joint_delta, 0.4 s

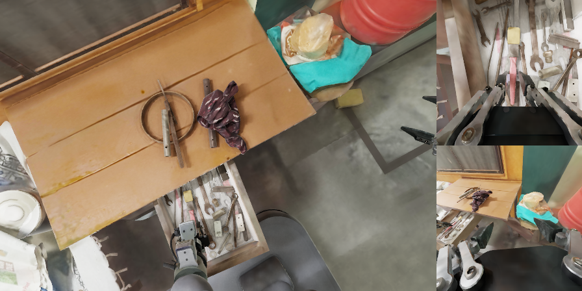R joints -137 54 111 122 55 -31 -48, 293 -464 215, 75 29 -60, 35 -94 -1, 88. L joints -6 -44 92 -127 -102 0 -64, 305 109 -92, 42 -12 -90, -29 -96 -1, 26. Camera 358 -12 751, 15 -8 -99, -49 -87 0

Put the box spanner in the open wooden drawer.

L426539457405416544449501
